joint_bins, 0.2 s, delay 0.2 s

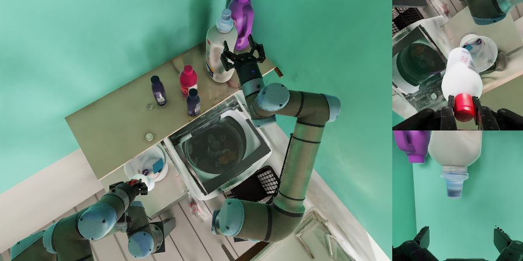R joints 73 -84 52 23 65 -176, 680 -219 1117, 98 15 14, -15 99 0, 88. L joints 16 -136 92 -60 -70 -61, 254 211 892, 39 -9 -91, 16 99 -3, 27. Camera 146 -8 1750, 32 -4 -95, -12 -99 0

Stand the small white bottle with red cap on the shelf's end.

128 128 128 128 128 128 254 154 161 104 116 121 151 25
